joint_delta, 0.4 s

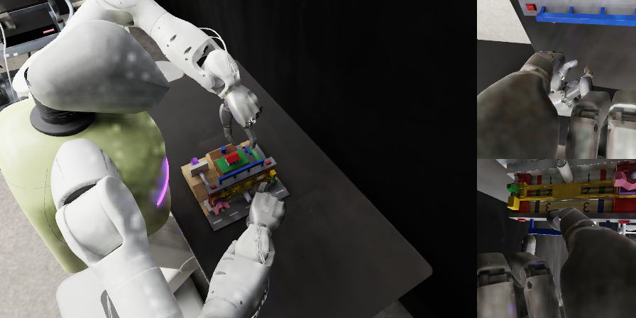R joints 27 -78 30 113 -123 -33 3, 386 -186 152, 43 53 -73, -75 -24 -61, 27, tips -42 -75 199, -38 -108 198, -20 -74 103, 1 -77 96, 20 -84 87. L joints 122 -28 -37 99 -76 5 14, 397 -49 253, -15 -23 -96, 63 -77 9, 31, tips -46 73 200, -43 112 199, -20 74 102, 0 76 96, 18 82 86. Camera 68 -598 1023, 30 52 -80, 86 -50 0

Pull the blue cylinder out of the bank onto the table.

R500500500500500500500502t500499500 L370290456603527414305502t500501500i500499500
